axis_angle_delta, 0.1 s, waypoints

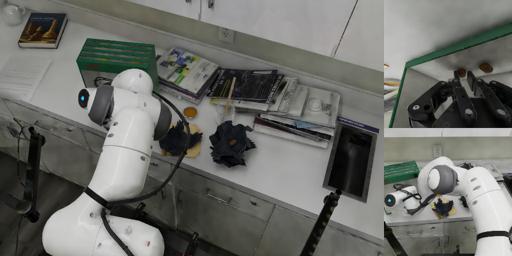R 651 411 31, 68 -12 -72, 18 98 0, 22. Camera -135 -285 1227, 52 28 -80, 47 -88 0

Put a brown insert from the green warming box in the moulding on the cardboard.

position: -3.9 0.6 4.7; rotation: 0.14 0.33 -0.93 0.3; gripper: 0.0
